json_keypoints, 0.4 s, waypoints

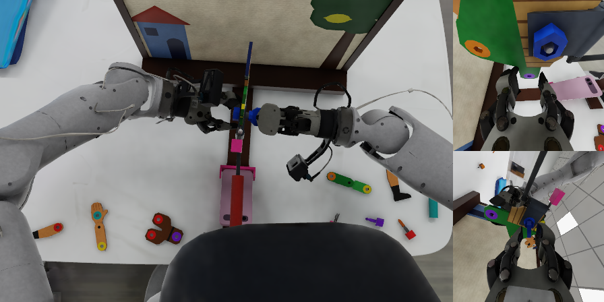R 399 -34 276, 10 100 2, -44 3 90, 26. L 419 9 200, -11 -94 -31, -99 11 1, 37. Camera 193 31 1072, 17 0 -99, 1 -100 0
{"right": {"points": [387.2, -152.9, 273.7, 408.9, -34.1, 254.9, 388.7, -32.9, 296.8]}, "left": {"points": [431.6, 122.2, 236.9, 390.5, 11.9, 200.0, 447.3, 5.8, 199.3]}}

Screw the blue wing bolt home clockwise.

{"right": {"points": [386.5, -149.4, 272.1, 402.4, -30.1, 266.1, 393.7, -29.8, 284.1]}, "left": {"points": [431.7, 122.2, 236.9, 408.9, 10.0, 199.7, 428.8, 7.8, 199.4]}}
